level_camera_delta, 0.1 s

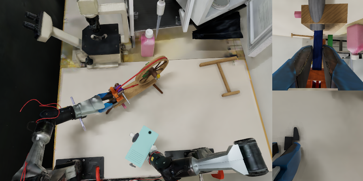R 12 948 38, -36 86 36, 53 -13 84, 34. L -103 827 248, 77 49 41, -49 3 87, 16. Camera 984, -1 95 32, 100 1 0

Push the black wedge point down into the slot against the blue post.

R496508503500499501499 L500500500500500500484
